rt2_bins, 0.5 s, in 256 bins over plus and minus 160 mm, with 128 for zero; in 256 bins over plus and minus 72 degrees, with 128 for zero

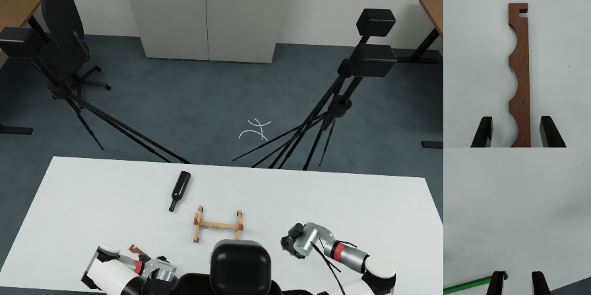R 236 -298 133, 8 -4 -100, -49 -87 0, 28. L 126 363 61, 32 56 -77, 88 -48 2, 44. Camera 72 29 1395, 50 2 -87, 7 -100 1

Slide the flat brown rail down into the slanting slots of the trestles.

0 128 128 128 128 128 128 111 132 135 96 128 128 128 52
